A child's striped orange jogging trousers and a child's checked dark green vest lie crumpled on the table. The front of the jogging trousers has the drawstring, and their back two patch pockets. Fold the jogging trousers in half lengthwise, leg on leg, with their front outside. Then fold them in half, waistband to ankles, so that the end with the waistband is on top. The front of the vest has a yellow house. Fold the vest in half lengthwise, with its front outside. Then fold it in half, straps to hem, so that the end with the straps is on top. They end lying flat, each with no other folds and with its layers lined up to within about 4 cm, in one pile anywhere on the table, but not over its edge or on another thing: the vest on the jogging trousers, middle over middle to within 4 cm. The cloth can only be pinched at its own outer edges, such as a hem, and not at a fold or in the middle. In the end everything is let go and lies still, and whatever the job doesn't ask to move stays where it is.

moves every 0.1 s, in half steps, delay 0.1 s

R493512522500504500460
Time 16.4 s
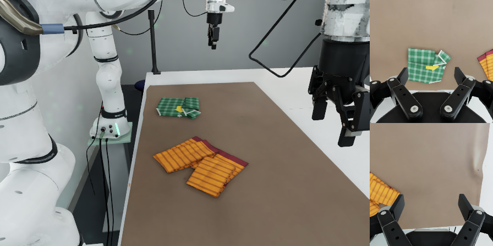C530 R562560336510599500501500400087e438515338 L529567552497600498509499400088e414515542

R484526545500508500460
R476538567500512502460
R469544579500514500470
R463542580500514500486
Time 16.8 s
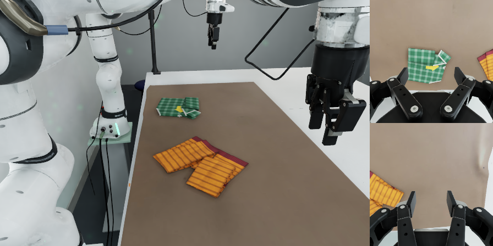C530 R561564343508600500497501400050e437515339 L529567552497600498509499400088e414515542

R458540577500514498493
R455540574498514498500
R455542574498516498500
R465530551497512497500
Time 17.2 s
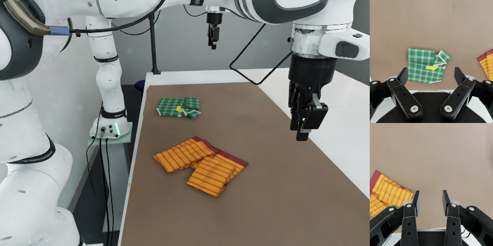C530 R557571356507600501490502401040e434514340 L529567552497600498509499400088e414515542

R466530551497512497500
R467532553497512497500
R463538562497514497500
R470530550497510497500
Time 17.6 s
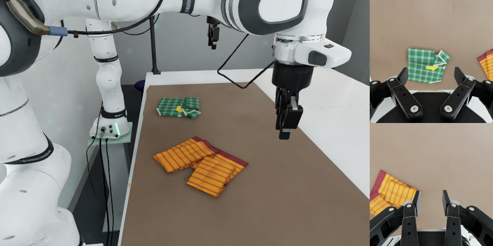C530 R553576366506600501484502401040e432514342 L529567552497600498509499400088e414515542

R469530552497512497500
R467532555497512497500
R465536563497514497500
R470528548497512497500
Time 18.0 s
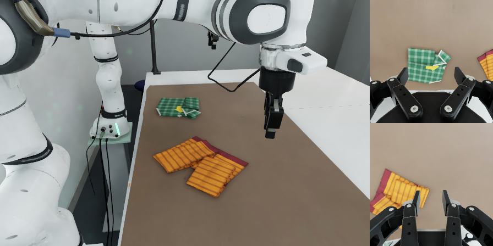C530 R550582375505600501478502402040e430514343 L529567552497600498509499400088e414515542

R470528550497512497500
R471530552497512497500
R469536562497514497500
R474528549497510497500
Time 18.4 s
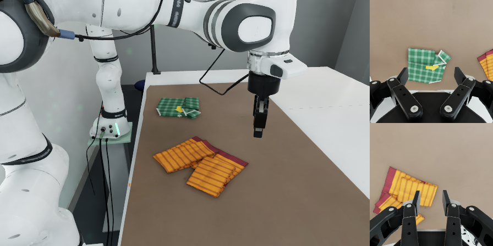C530 R546588385505600500472502404040e430514344 L529567552497600498509499400088e414515542

R473530553497512497500
R476532555497512497500
R476538565497514497500
R481532552497510497500
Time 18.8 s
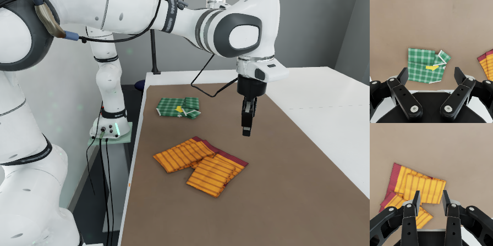C530 R542592393504600500467501406040e429514345 L529567552497600498509499400088e414515542

R484536555498510498500
R484540557498512498500
R483544568498514498500
R488536554497512497500
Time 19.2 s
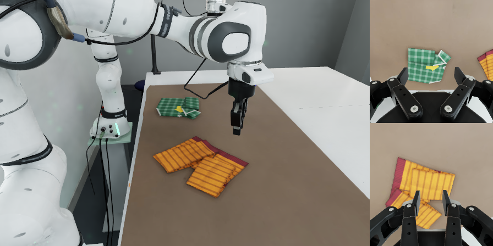C530 R537598404503600500461501408040e430514347 L529567552497600498509499400088e414515542

R488538556497510497500
R487538560497512497500
R483544570498514498500
R488536554497510497500
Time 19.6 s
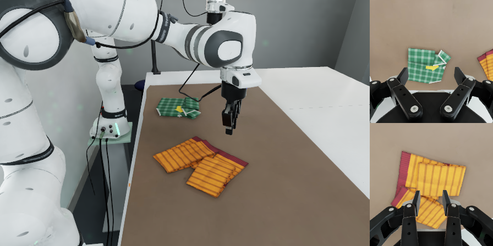C530 R534603413502600500455501411040e432515349 L529567552497600498509499400088e414515542

R489538558497510497500
R490538562499512496500
R485542571500514498500
R489534558500510498500
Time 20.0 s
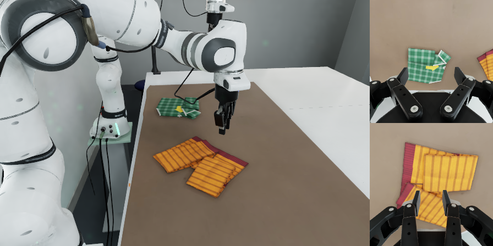C530 R530609423502600500450501413040e435516352 L529567552497600498509499400088e414515542

R489534560498510498500
R490534566500512498500
R489538576500512498500
R494530565499510496500
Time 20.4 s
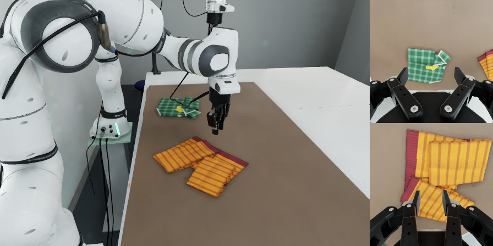C530 R526615431501600499445500417040e438517354 L529567552497600498509499400088e414515542

R495534569500510498500
R494536571500512498500
R490540580500512498500
R495530567500510498500
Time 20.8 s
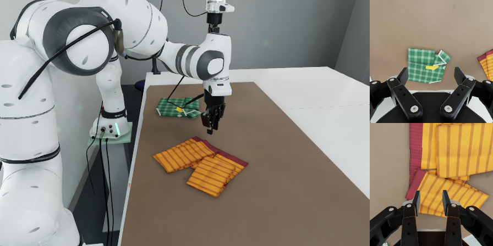C530 R523620440500600499441500419040e442519357 L529567552497600498509499400088e414515542

R494532571500510498500
R495534575500512498500
R491538584502514498500
R493532569502510498500
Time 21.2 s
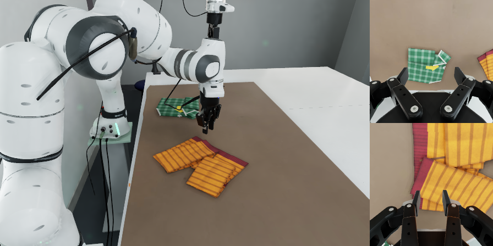C530 R519626450500600499435499424040e446522362 L529567552497600498509499400088e414515542

R492536572502510498500
R493534569502510498500
R493532569502510498500
R495528567500510498500
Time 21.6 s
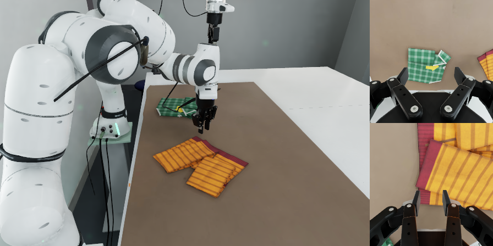C530 R516631458499600499432499427040e450526367 L529567552497600498509499400088e414515542

R501520549500506498500
R504516542502506498500
R506512536
R505510532500504498500
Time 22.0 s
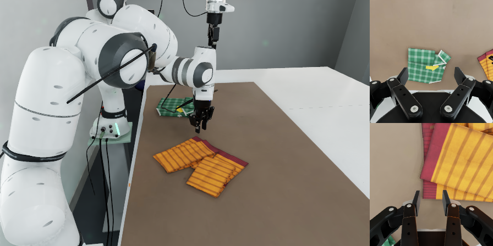C530 R514635466499600499429499430040e452529371 L529567552497600498509499400088e414515542

R505510532
R505510530500504498500
R504510528
R506510525
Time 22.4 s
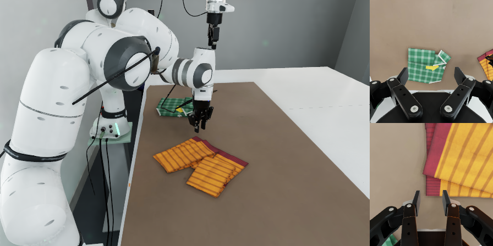C530 R513637470498600500428498431040e454531373 L529567552497600498509499400088e414515542

R505508523499504496500
R506506519
R507504515
R510502510
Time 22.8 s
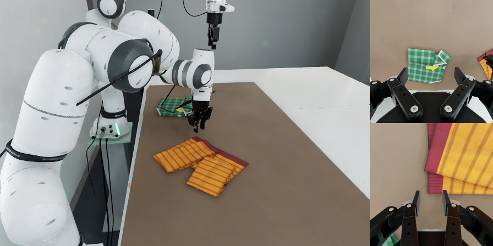C530 R512638472498600500427498432040e454532374 L529567552497600498509499400088e414515542

R512500508
R512500508
R508500506
R503500505
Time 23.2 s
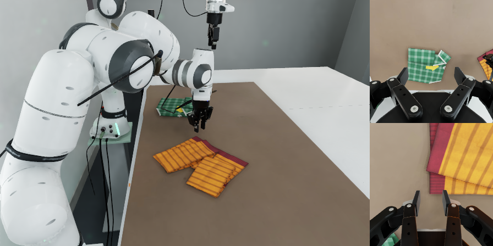C530 R513638472499600500426499432040e455533375 L529567552497600498509499400087e414515542

hold
hold
hold
hold
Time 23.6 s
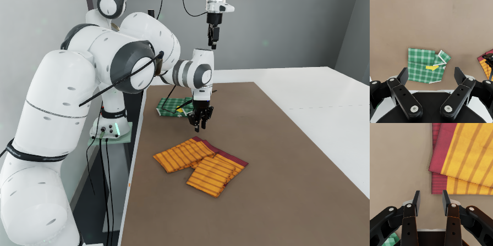C530 R514638473500600500426500433040e455533375 L529567552497600498509499400087e414515542

hold
R498518498
R498534498
R498534498
R498540500
R500538500
R500536498
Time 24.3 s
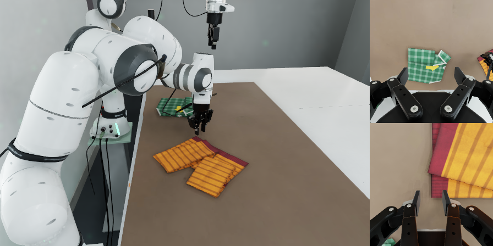C530 R513643473499600499426499432040e457535377 L529567552497600498509499400087e414515542

R499530496
R499526496
R499522494
R499522494
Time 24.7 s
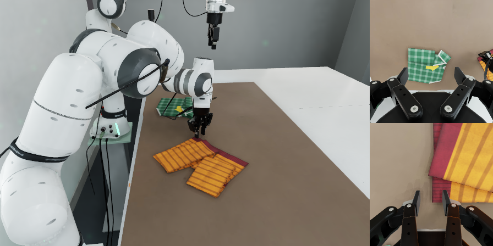C530 R513647474499600499426498432040e458536377 L529567552497600498509499400087e414515542

R499522494
R499522494
R501518494502500498460
R501514494502500498460
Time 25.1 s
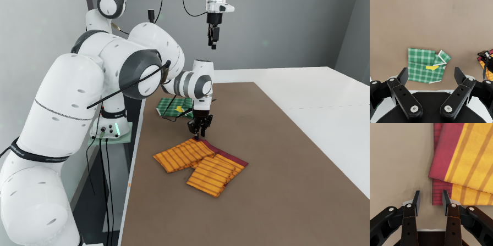C530 R513649474499600499426498432040e458537378 L529567552497600498509499400087e414515542

R501514494502500498461
R498516492502500500478
R498518490500500500488
R498518490500500500488
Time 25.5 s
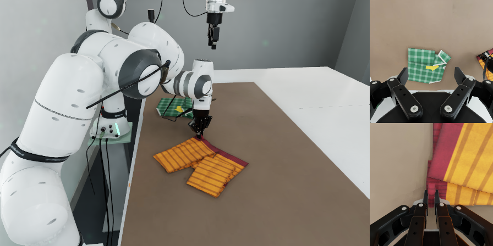C530 R514649474499600500426499432012e458537378 L529567552497600498509499400087e414515542

R498518490500500500488
R498516490
R498516490
R498516490
R498516490
R498516490
R498516490
R498516490
R498516490
R498516490
R498516490
R498516490
R498516490
R498516490
R498516490
R498516490
R498516490
R498516490
R493492487500494502490
R488466482503486505490
R479424478504476509490
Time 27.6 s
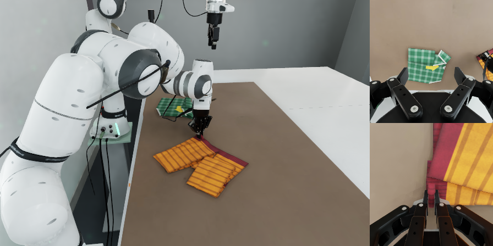C530 R514649474500600500427499432012e458537378 L529567552497600498509499400087e414515542

R469384472507466515490
R460344468508462519490
R455322465511458520490
R463362472508468517490
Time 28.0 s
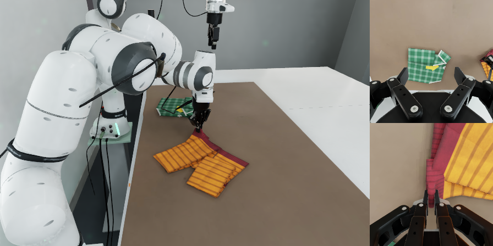C530 R512640473496600501436499424012e456533375 L529567552497600498509499400087e414515542

R459366474508468519490
R456366479509464521490
R452350480512458524490
R454332480514456524490
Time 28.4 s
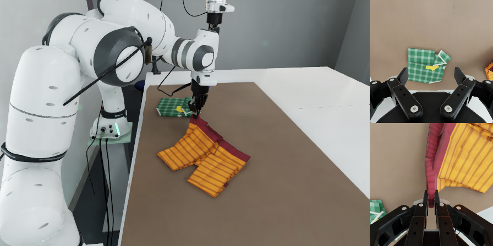C530 R508620469490599503449497414012e451527369 L529567552497600498509499400087e414515542

R449324475514454524490
R444324472514454524490
R438340469512450524490
R435354466510448524490
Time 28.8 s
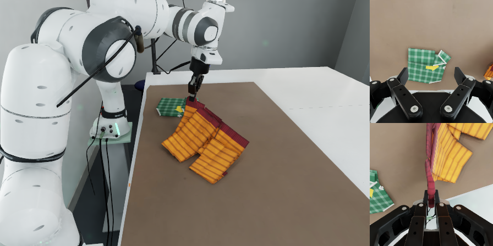C530 R503596465479598503470497405012e448524365 L529567552497600498509499400087e414515542

R433372466507444523490
R435384466505444521490
R432392464503442522490
R432396462501442522490
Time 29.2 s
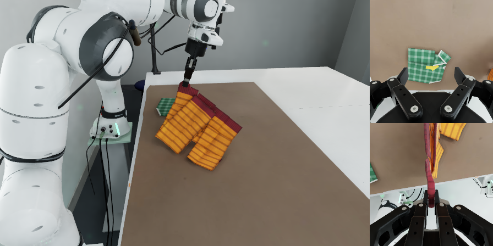C530 R495579459472596496494495400012e447523365 L529567552497600498509499400087e414515542

R433400460501440522490
R435404459501440520490
R439408458500440518490
R437408457498440517490
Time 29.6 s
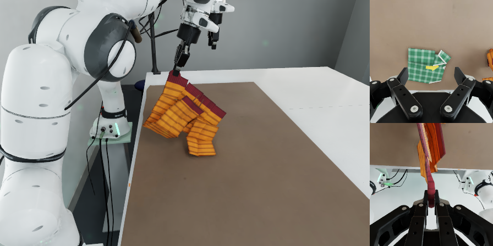C530 R487568453467593488518493402012e447524366 L529567552497600498509499400087e414515542

R436408455498438517490
R436408455498438519490
R436408455500438518490
R438408455500440518490
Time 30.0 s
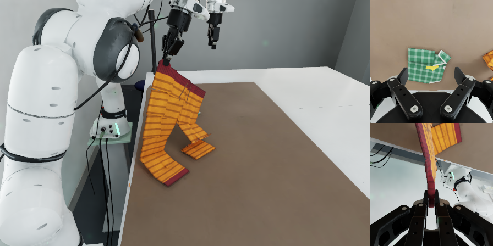C530 R478555446466590473547492412012e447526370 L529567552497600498509499400087e414515542

R438410453500440518490
R436410453499440521490
R434418454499438521490e490538572
R431426456499438523490
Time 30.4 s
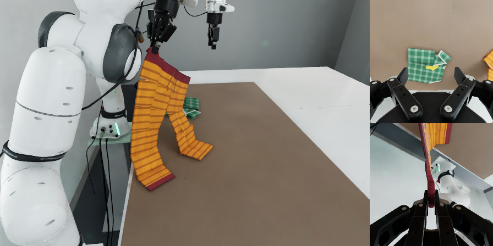C530 R469544438470587461569492428012e446528376 L529567552497600498509499400087e414515542

R424438456501440520490
R419444453501440520490e464482496
R441456458502456516490e473476482
R437458447498456509490
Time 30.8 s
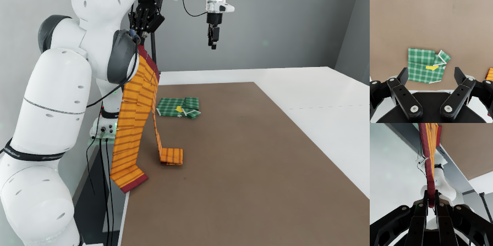C530 R459537435475585454586498449012e442531382 L529567552497600498509499400087e414515542

R429462440497454507490
R433468439497456503490
R422476436496456501490
R414484438498454500490
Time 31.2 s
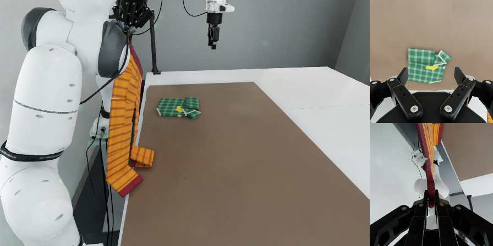C530 R451533431482585450594500465012e438526377 L529567552497600498509499400087e414515542

R419492441497458503490
R410498440497458503490
R406502439497458503490
R411504444497460505490
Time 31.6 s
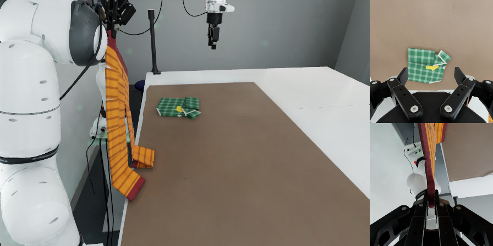C530 R442531427492585448598498482012e430519369 L529567552497600498509499400087e414515542

R416504445497464505490
R425504451497468505490
R437504457497474505490
R446504461497478507490
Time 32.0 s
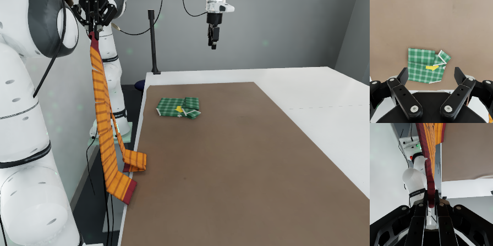C530 R431531422502584446600497500012e419515360 L529567552497600498509499400087e414515542

R454504468500482508490
R460502470500484508490
R463502472500486508490
R465500473500486508490
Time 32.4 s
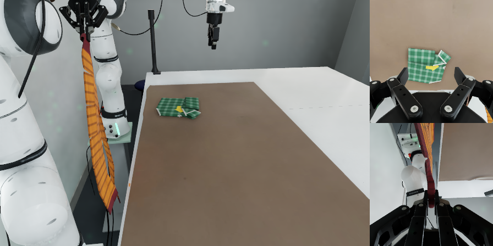C530 R425532419507584446600497509012e413514356 L529567552497600498509499400087e414515542

R465498473500486508490
R463498474500486508490
R466498475500488508490
R470498478501490506490
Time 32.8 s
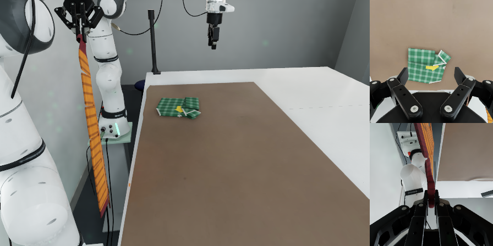C530 R423533418509584446599497513012e411514354 L529567552497600498509499400087e414515542

R475498479501492506490
R477496481502494508490
R479496480500494508490
R480496482500494508490
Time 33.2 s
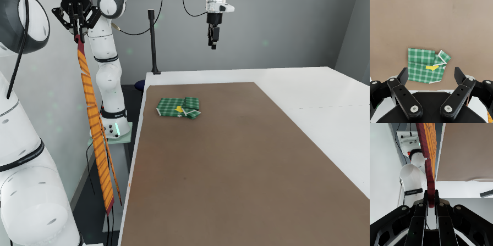C530 R422533417510584446599497514012e409514353 L529567552497600498509499400087e414515542

R484496483499496506490
R490496484
R495496489
R499498494
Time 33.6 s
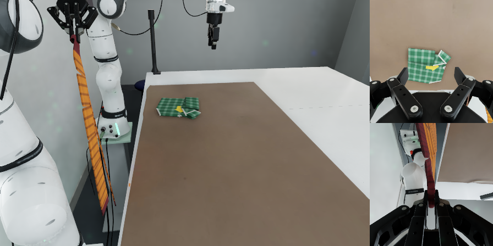C530 R420532416509584447599500517012e407514352 L529567552497600498509499400087e414515542

hold
hold
hold
hold
